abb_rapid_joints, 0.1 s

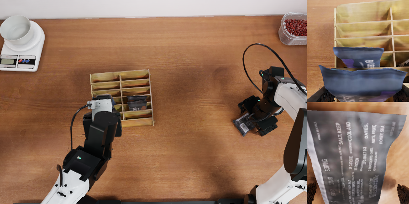R joints -11 106 60 -49 -4 49, 285 -291 14, -7 8 -99, -87 -49 2, 78. L joints -24 55 27 -12 -25 -15, 290 194 142, 81 9 -58, 7 -100 -6, 52. Camera 15 35 901, 37 1 -93, -1 -100 -2
T_ROB_R: MoveAbsJ [-10.9,106.0,60.3,-48.9,-4.0,49.4], vmax, fine, tool0;
T_ROB_R: g_MoveTo 77.9;
T_ROB_L: MoveAbsJ [-24.2,54.7,26.6,-11.7,-25.0,-14.8], vmax, fine, tool0;
T_ROB_L: g_MoveTo 52.0;

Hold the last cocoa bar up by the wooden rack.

T_ROB_R: MoveAbsJ [-10.2,106.2,59.2,-47.0,-4.5,49.8], vmax, fine, tool0;
T_ROB_R: g_MoveTo 78.1;
T_ROB_L: MoveAbsJ [-24.2,57.6,26.1,-9.8,-25.0,-14.9], vmax, fine, tool0;
T_ROB_L: g_MoveTo 41.7;
